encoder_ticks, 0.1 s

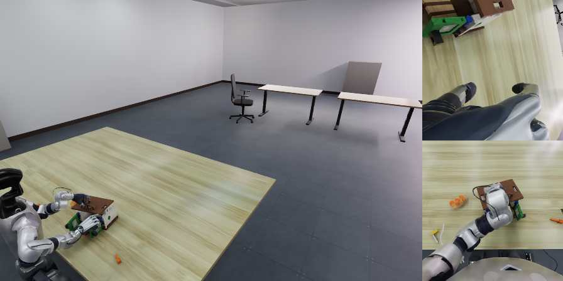R joints 57 -85 -14 -43 -5 23 -54, 242 -251 215, 72 29 -63, 69 -20 70, 41, tips -2 69 136, 0 124 134, -12 81 87, -26 81 86, -39 85 77. L joints -43 -3 -45 -2 111 73 -89, 312 -10 171, 11 -42 -90, 96 29 -2, 13, tips 3 81 132, 3 110 132, 12 82 88, 27 82 88, 40 85 79. Camera -206 -1270 1109, 76 50 -41, 55 -84 0
2691,1082,1889,1561,1994,2310,1428,41,-2,69,136,0,124,134,-12,81,87,-26,81,86,-39,85,77,1563,2019,1537,2025,3314,2876,1041,13,3,81,132,3,110,132,12,82,88,27,82,88,40,85,79

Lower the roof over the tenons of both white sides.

2691,1082,1889,1561,1994,2310,1428,44,-2,70,136,0,123,134,-11,81,86,-26,81,86,-39,85,77,1558,2022,1534,2020,3319,2873,1044,0,3,81,132,3,110,132,12,82,88,27,82,88,40,86,79
